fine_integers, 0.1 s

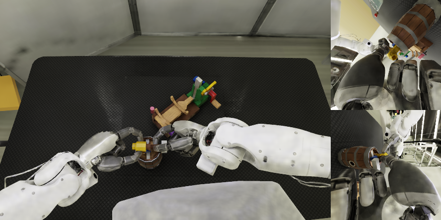R 361 85 149, -35 86 -36, -69 2 73, 10, tips -36 -88 194, -34 -102 194, -18 -77 99, 1 -78 93, 19 -85 82. L 357 128 146, 3 -87 -50, 100 3 0, 24, tips -46 82 195, -45 115 197, -21 74 101, -1 77 95, 18 83 84. Camera 176 52 786, 42 0 -91, 1 -100 0
36099,8483,14852,-12545,21199,16740,961,-3585,-8794,19380,-3382,-10182,19350,-1847,-7689,9923,126,-7829,9317,1908,-8482,8204,35720,12799,14583,15541,16040,-8971,2422,-4562,8174,19518,-4517,11528,19709,-2097,7423,10136,-101,7677,9468,1762,8288,8366

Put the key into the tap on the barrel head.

36065,8871,14868,-12495,21222,16765,0,-3602,-8769,19396,-3388,-10201,19360,-1847,-7689,9923,126,-7829,9317,1908,-8482,8204,35731,12802,14590,15550,16045,-8977,0,-4586,8136,19536,-4550,11607,19736,-2097,7423,10136,-102,7677,9468,1751,8306,8351
